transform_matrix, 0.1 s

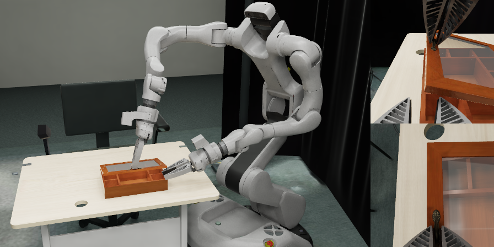R 635 -88 123, 38 8 -92, -40 -88 -25, 6. L 526 -18 72, 85 -39 -34, -42 -91 1, 30. Base. Camera 1452 1184 847, -61 -71 -34, -76 65 0
right matrix: 0.829 -0.405 0.385 0.635 -0.468 -0.880 0.084 -0.088 0.305 -0.250 -0.919 0.123; gripper: 0.006
left matrix: 0.314 -0.416 0.853 0.526 -0.137 -0.909 -0.393 -0.018 0.939 0.007 -0.343 0.072; gripper: 0.030
base: 0.000 0.000 0.000

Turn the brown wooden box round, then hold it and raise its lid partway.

right matrix: 0.829 -0.405 0.385 0.635 -0.468 -0.880 0.083 -0.088 0.305 -0.249 -0.919 0.123; gripper: 0.000
left matrix: 0.318 -0.415 0.852 0.539 -0.138 -0.910 -0.392 -0.024 0.938 0.007 -0.347 0.062; gripper: 0.029
base: 0.000 0.000 -0.001
